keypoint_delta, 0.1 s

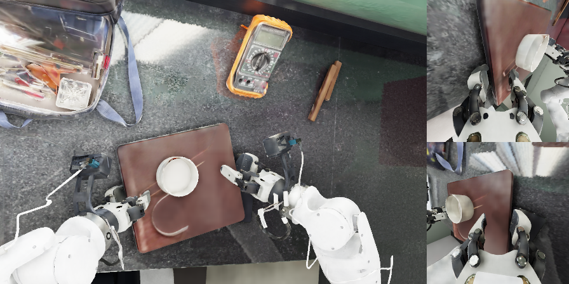R 415 792 -49, -50 76 42, 87 45 21, 53. L 207 811 -108, 66 70 27, 71 -70 11, 41. Camera 840, 42 91 0, 91 -42 0

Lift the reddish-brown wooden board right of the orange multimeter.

R495492497500501498492498497 L506486498500499497508494499
